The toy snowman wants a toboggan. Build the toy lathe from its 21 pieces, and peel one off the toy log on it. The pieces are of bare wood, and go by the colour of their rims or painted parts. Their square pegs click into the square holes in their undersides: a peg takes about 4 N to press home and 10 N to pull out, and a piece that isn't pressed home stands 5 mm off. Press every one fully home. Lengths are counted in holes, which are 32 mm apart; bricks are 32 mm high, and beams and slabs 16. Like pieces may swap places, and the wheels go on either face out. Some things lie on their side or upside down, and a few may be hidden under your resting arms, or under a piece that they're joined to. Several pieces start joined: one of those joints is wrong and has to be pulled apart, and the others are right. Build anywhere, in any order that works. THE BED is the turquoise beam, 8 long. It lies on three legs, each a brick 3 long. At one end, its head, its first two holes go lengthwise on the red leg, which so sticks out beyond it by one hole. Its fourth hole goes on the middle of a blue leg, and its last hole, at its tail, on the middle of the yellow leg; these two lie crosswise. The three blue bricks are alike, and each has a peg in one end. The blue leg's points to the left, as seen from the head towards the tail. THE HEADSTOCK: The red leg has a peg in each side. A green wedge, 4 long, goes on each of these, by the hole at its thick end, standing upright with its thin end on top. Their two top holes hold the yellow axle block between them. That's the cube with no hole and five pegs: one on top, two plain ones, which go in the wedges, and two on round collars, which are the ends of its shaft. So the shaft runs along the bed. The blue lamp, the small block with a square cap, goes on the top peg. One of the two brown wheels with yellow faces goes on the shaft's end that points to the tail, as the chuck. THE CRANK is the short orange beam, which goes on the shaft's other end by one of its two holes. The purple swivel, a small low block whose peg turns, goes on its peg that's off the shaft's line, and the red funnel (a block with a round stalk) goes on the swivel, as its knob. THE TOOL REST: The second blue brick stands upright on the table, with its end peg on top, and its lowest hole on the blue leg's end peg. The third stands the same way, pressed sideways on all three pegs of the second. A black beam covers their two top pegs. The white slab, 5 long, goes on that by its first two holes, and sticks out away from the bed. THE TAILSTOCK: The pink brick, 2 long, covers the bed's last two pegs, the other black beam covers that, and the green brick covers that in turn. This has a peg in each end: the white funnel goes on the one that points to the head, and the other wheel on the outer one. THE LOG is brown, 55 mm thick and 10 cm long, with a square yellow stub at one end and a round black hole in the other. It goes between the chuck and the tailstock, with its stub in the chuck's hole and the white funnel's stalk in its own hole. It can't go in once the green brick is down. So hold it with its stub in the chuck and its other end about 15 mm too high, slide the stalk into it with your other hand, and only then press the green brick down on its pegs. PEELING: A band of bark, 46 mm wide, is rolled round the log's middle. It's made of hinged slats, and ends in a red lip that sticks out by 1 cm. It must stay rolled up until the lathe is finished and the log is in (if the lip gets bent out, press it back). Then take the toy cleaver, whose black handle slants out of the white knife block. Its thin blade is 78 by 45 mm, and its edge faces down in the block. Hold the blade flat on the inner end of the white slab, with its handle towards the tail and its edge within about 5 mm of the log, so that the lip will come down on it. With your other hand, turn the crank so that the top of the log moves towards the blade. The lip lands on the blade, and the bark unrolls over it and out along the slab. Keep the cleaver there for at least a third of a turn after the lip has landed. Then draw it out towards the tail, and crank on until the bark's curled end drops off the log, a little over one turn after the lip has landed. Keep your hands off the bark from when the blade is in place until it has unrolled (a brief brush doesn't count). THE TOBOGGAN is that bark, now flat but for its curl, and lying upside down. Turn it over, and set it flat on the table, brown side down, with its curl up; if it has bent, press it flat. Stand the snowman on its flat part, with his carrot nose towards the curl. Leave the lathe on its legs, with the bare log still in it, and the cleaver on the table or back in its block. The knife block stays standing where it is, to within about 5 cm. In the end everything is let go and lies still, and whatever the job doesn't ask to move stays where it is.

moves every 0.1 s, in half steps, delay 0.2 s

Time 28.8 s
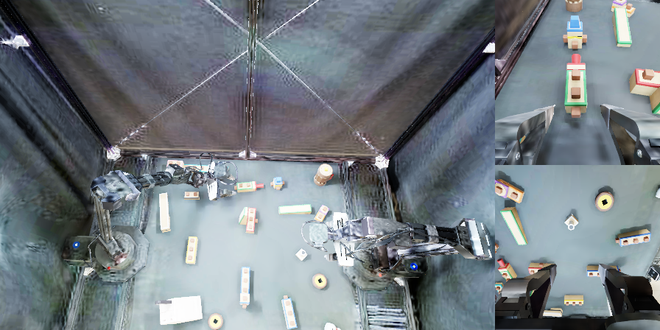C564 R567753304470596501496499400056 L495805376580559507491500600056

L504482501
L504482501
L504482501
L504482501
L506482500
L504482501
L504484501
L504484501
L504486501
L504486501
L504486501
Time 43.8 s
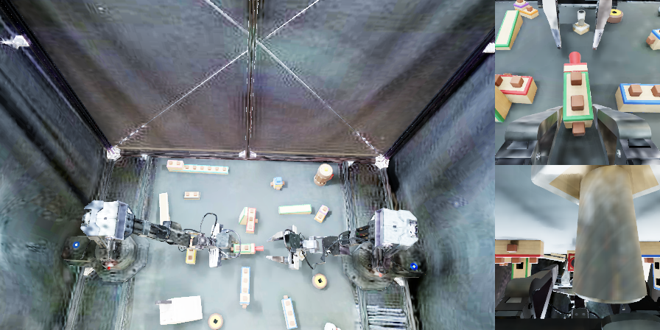C564 R526803312409541504496500400052 L500807313582557498503500600031

R506498500 L492518497
R506498500 L493518496500502503490
R506498500 L493518499
R503498500 L494516497
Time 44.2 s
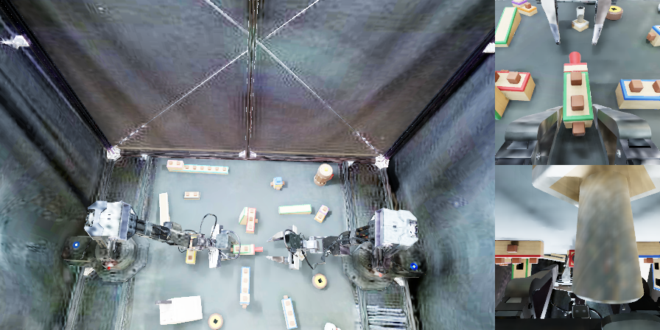C564 R526803312409542504496500400052 L499809312582557498503500600031

R504496499 L494516497
R503496500 L494516497
R503498500 L494514497
R503498500 L494514500
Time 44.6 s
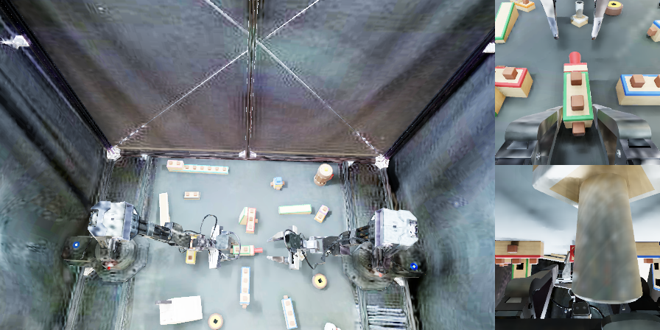C564 R526803312409542504496500400052 L499811312582557497504500600031

R503496500 L493516499
R503498500 L494516500
R503498500 L496514499
R504496499 L500500500500500500490
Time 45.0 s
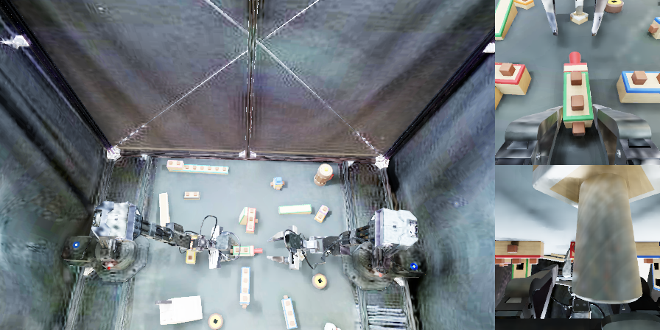C564 R526803312409542504496500400052 L499812312582557497504500600031

R504498499 L500500500
R503498500
R503498500
R492502500
R482508501
R466512503
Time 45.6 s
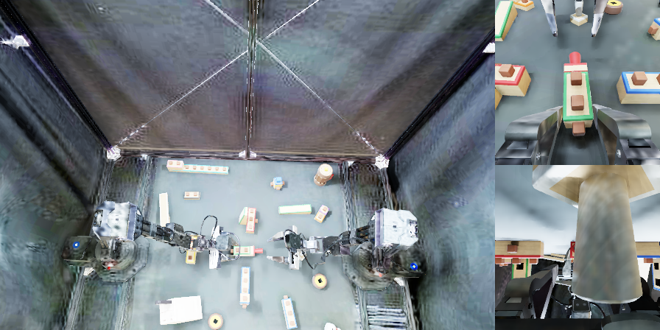C564 R526804312409542504496500400052 L499812312582557497504500600031

R455514500
R459514498
R465508498
R472504500
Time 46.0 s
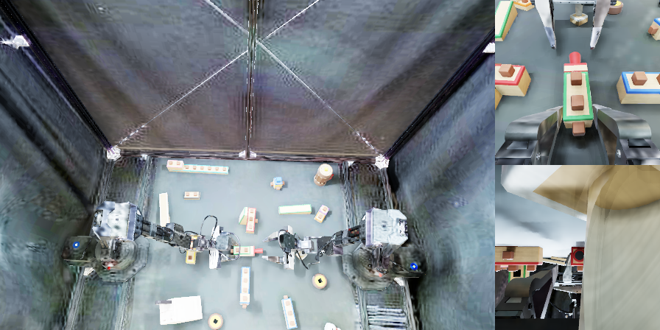C564 R521807313410542504495500400052 L499812312582557497504500600031

R476502498
R484498498
R490496499
R493494499
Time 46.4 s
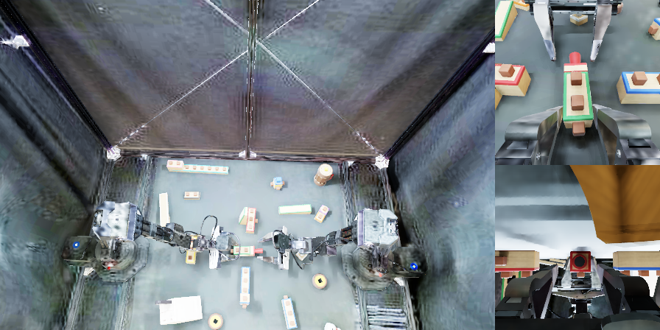C564 R517809313409542504495500400052 L499813312582557497504500600031

R494494497
R494494497
R494492497
R494492497
R496494499
R494492497
R496494499
R496494499
R496494499
R494494497
R496494499
R496494499
R496494499
R496494499
R494494500
R496494499
R496494499
R494492500
R496494499
R496494499
R496494499
R496494499
R490500499
R484506498
R479508498
R477506497
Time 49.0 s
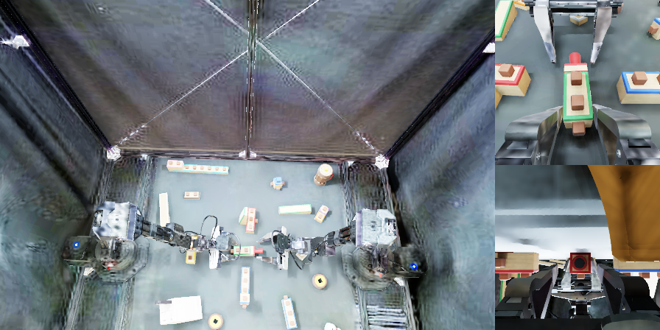C564 R517810313410542504495500400052 L499813312582557497504500600031

R479504496
R482502496
R480500497
R480498500
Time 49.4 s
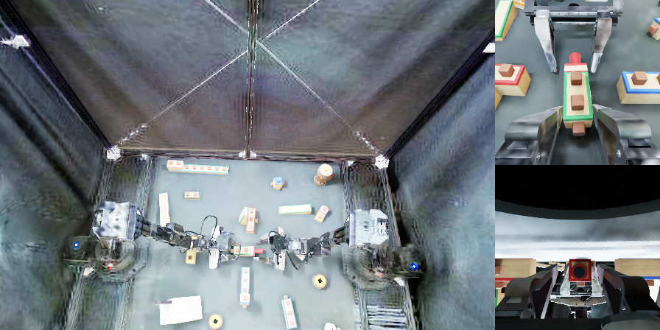C564 R514812313410543504495500400052 L499813312582557497504500600031

R482496498
R482496498
R486496497
R490494496
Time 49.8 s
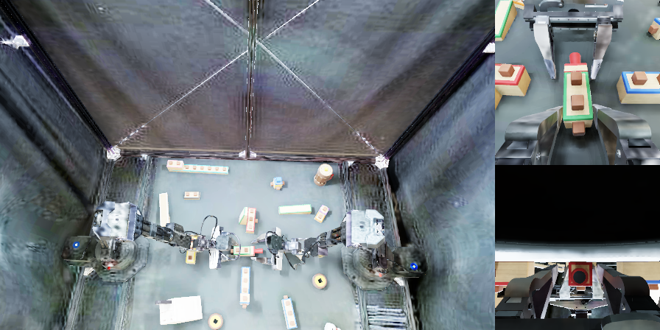C564 R512813313409542504495500400052 L499813312582557497504500600031

R493494496
R494494497
R494492497
R494494497
R494494497
R494492497
R494492497
R494492497
R494492500
R494492497
R496492499
R496492499
R496492499
R496492499
R496492499
R496492499
R496492499
R496492499
R497494500
R497494500
hold
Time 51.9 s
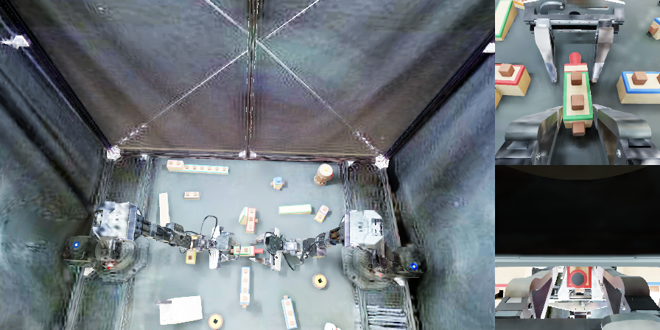C564 R511813313409542504496500400052 L499813312582557497504500600031

hold
hold
R499498501500500500460
R500498500500500500460
R500498500499500501462
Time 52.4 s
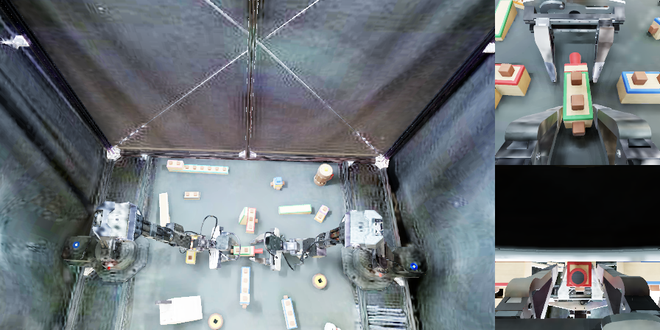C564 R510813313409542504496500400045 L499813312582557497504500600031

R500498503499500501470
R500498503500500500470
R500498503500500500470
hold
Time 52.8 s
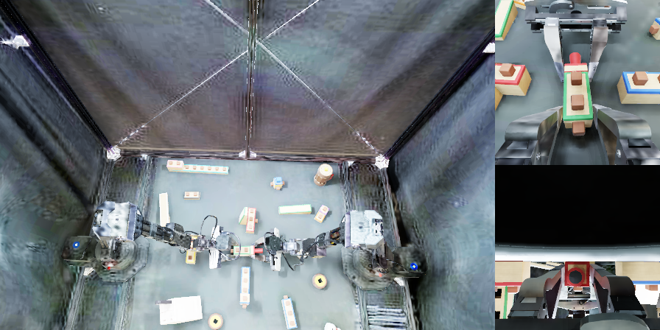C564 R510813312409542503496500400030 L499813312582557497503500600031

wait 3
L493508501500500503490
L487514501500500506490
R506502503499502499490 L480522503501500510490
R511508503 L475528503501500513490
R517512503499502496490 L475528503501500513490
R523518503499502493490 L472530503501500513490
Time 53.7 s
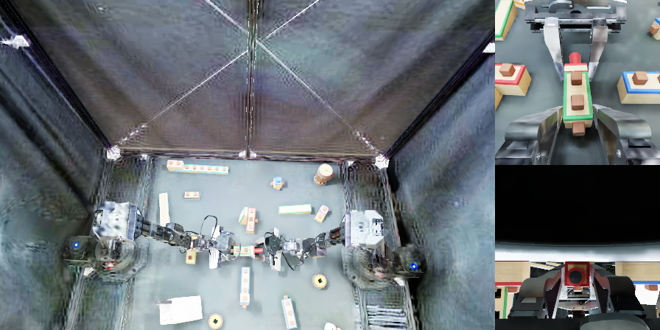C564 R510813312409542503497500400030 L499813312582557497504500600031

R527522504499502490490 L469534503500500514490
R532526504499502487490 L467536501501500516490
R537528506499504487490 L466540503500500517490
R540532506497504486490 L463540503501500518490
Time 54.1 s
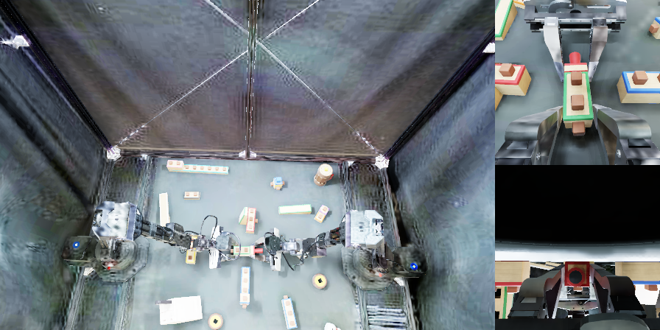C564 R510813312409542503497500400030 L499813312582557497504500600031

R530530504499502487490 L463540503500500517490
R531530503499502490490 L466540503500498517490
R535530504499504490490 L469536503500498514490
R537526503499504490490 L473532501500498511490
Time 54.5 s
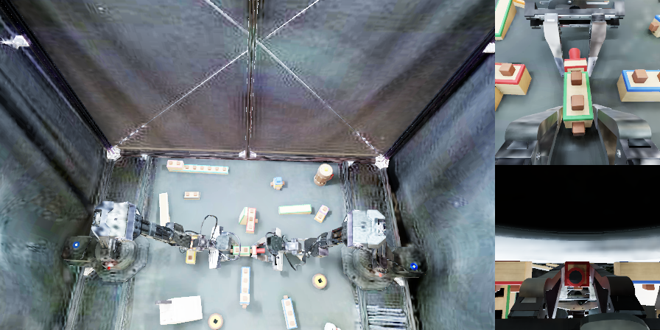C564 R512813312410543503497500400030 L499813312581558497504499600031

R535526502499502490490 L475530500500500511490
R535524502499502490490 L477530500499500510490
R535524502499502490490 L479528501499500510490
R531524500499500490490 L479528501500500508490
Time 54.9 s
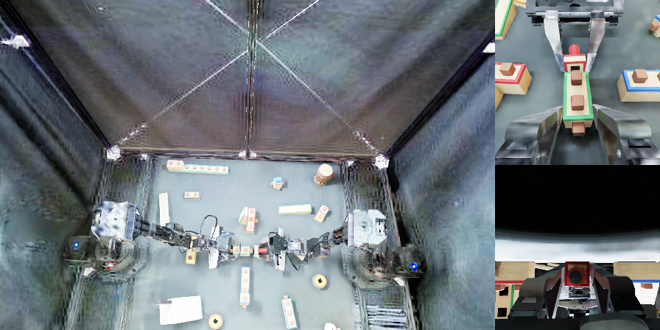C564 R515813312410543503496500400030 L499813312581558497504499600031

R525524500500500492490 L479528501500500508490
R523524500499502493490 L479528501500498511490
R523524500497502491490 L479528501500498511490
R520524500499502490490 L479528501500498511490
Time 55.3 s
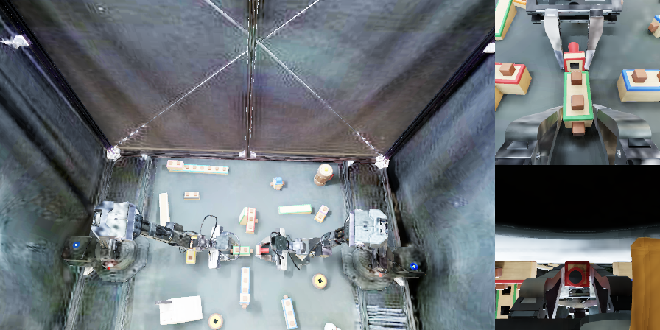C564 R516813312410543503496500400030 L499813312582558497504499600031

R520526500499500490490 L479528501499500510490
R520524500499502493490 L479528501500500511490
R520524500497502491490 L479528501500500511490
R520524500499502490490 L479528501500498511490
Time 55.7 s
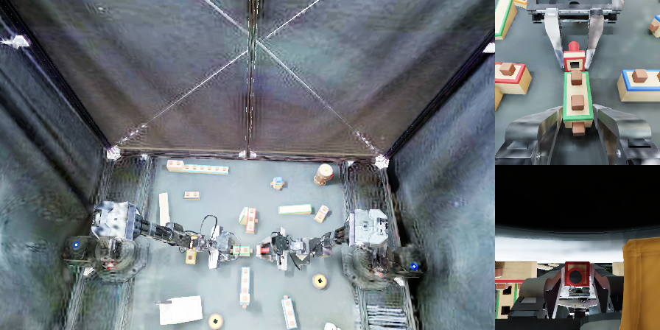C564 R516813312410543503496500400030 L499813312581558497504499600031

R520524500499502490490 L479528501500498511490
R518524502499502493490 L479528501500500508490
R521510499499500493490 L479528501499500510490
R524498499499500490490 L479528501500500511490
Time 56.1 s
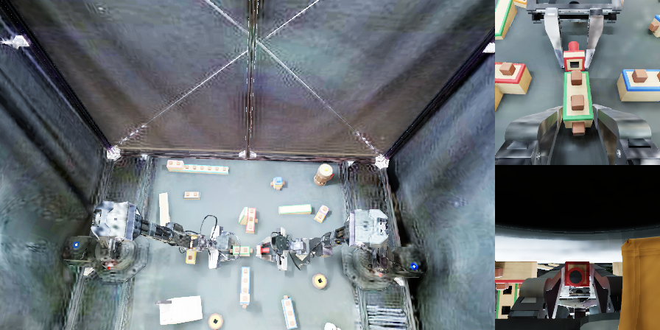C564 R516813312410543503496500400030 L499813312581558497504499600031

R523472497497500491490 L480528503500498511490
R517450494497500494490 L479528501500498511490
R511430492496498496490 L479528501500500511490
R506420486494496494490 L479528501500500511490
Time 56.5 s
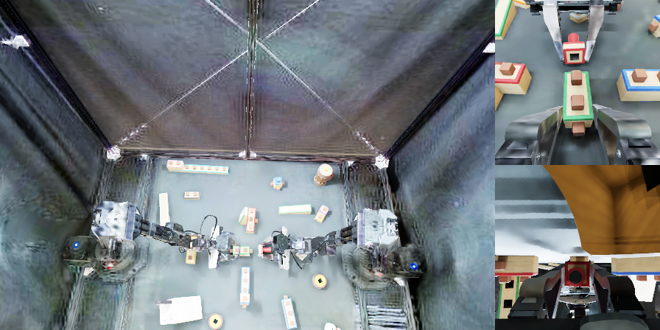C564 R518809312411545503496499400030 L499813312581558497504499600031

R507416499499498493490 L479528501500498508490
R507412513503502492490 L480528500501500510490
R512432547510514485490 L479528501500500511490
R519454576516524476490 L479528501500500511490
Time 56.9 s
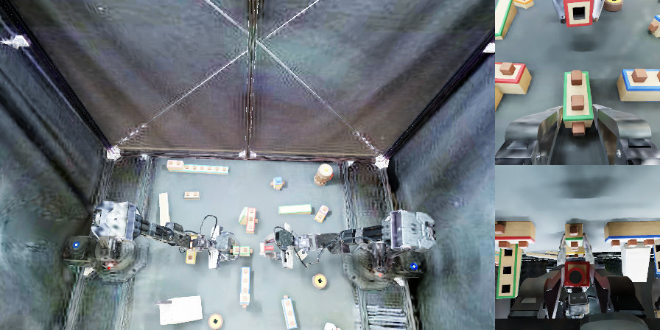C564 R519793311412547500498497400030 L499813312581558497504499600031

R530488602514532463490 L479528501500500511490
R540512618513538453490 L479528501500500511490
R556530622509538446490 L479528501500498511490
R566534618505538445490 L480528503500498511490
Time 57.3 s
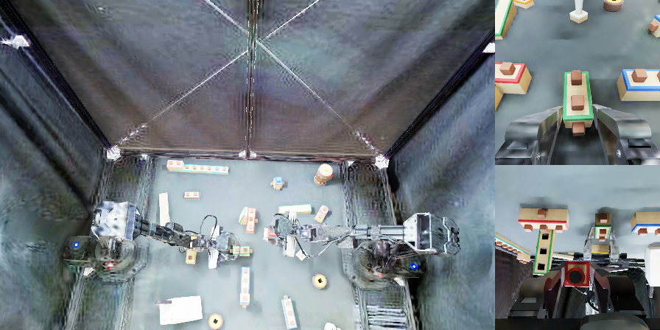C564 R524785324422560517484507402030 L499813312581558497504499600031

R579534602496538442490 L480528503500498511490
R586530590492536443490 L480528503500500511490
R594524570485532442490 L479528501499500510490
R599518560481530443490 L480528500501500510490
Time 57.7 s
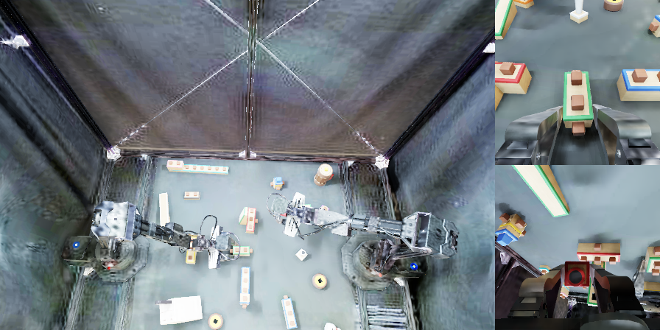C564 R536789344451580534466518408030 L499813312581558497504499600031

R600508542475528446490 L480528500501500510490
R600500530471528447490 L480528503499498510490
R599490515466524449490 L480528503499500510490
R598482505464522452490 L480528500501500510490
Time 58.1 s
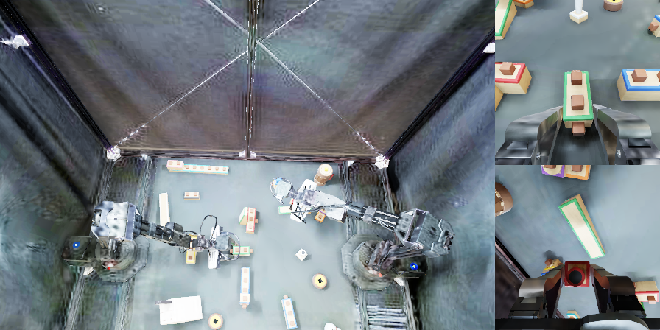C564 R554791354486595530456521413030 L499813312581558497504499600031

R593472492456522456490 L480528503501498510490
R589462482454522459490 L480528503499498510490
R585464475447520463490 L480528503499498510490
R579468469441518466490 L479528501501500510490
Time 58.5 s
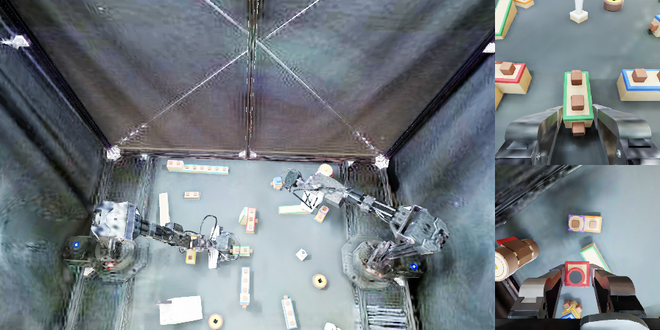C564 R572786355516598508450515415030 L499813312581558497504499600031

R552528476458512477490 L480528503501500510490
R526588486476508487490 L479528501500500511490
R509592489487502493490 L479528501500500511490
R504572487490500496490 L480530500500500511490
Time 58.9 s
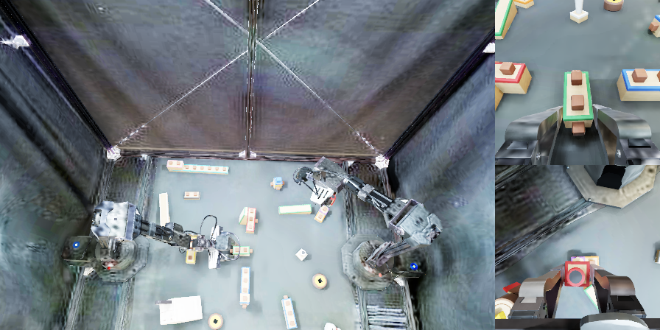C564 R584785351532593480443502418030 L499813312581558497504499600031

R504548490494500497490 L480528503499500510490
R504538490494500497490 L480528503499500510490
R506526489493500496490 L480530500501500510490
R506518489494500494490 L479530501500498511490
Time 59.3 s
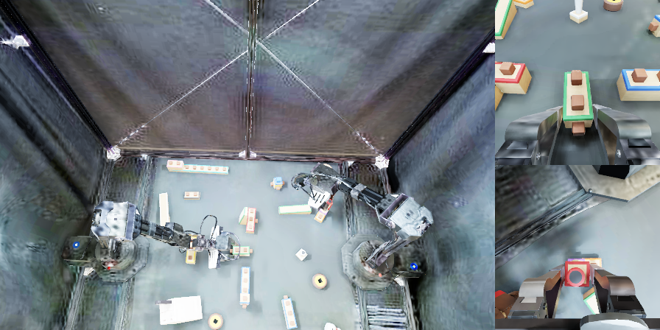C564 R584795351532592478443501418030 L499813312581558497504499600031

R506512489494500494490 L480528503500498511490
R504510490493500496490 L482526501500498508490
R504510490493500496490 L482528501500498508490
R504510490494500497490 L480528503499498510490
